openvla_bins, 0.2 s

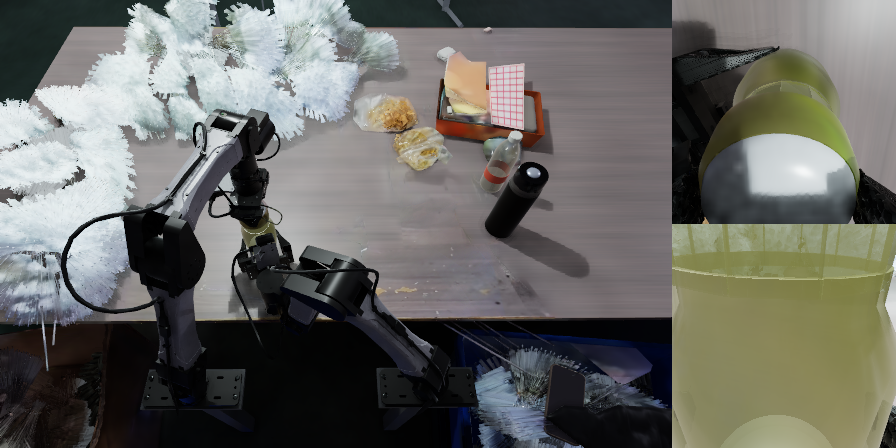R -188 37 1002, -31 -79 53, 95 -26 17, 83. L -184 -30 907, -1 56 83, 5 -83 56, 70. Camera 912, 1 -54 -84

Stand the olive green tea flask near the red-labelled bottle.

128 128 128 128 128 128 114 128 129 129 127 128 128 79
